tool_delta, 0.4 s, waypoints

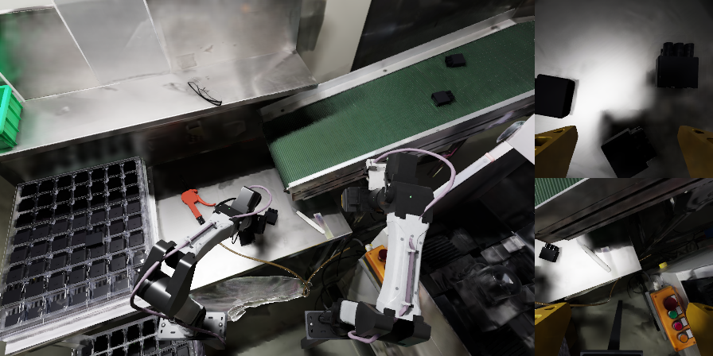R 295 667 393, 1 87 50, 100 -2 2, 94. L -47 899 443, 13 89 44, 96 -1 -27, 82. Camera 983, 2 82 57, 100 -2 0

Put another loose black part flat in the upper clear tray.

R500500500 L534565531500502506501
